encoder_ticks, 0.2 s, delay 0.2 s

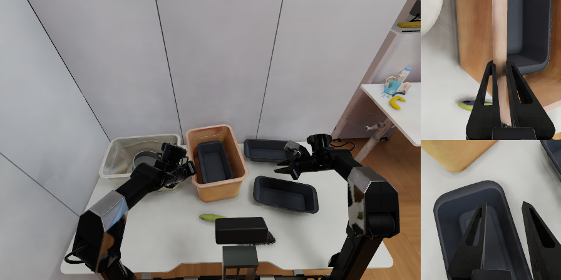R joints -1 106 -85 39 44 -46, 383 -220 153, 36 68 -64, 84 -53 -8, 37. L joints -28 98 -85 33 -3 -47, 354 128 178, 54 -37 -75, 13 -85 51, 12. Camera -83 43 815, 69 1 -72, -2 -100 -3
2038,3258,1075,2492,2547,1529,37,1726,3163,1083,2425,2016,1514,12

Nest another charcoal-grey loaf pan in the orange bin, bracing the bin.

1927,3356,998,2668,2627,1286,42,1726,3163,1083,2425,2016,1514,0
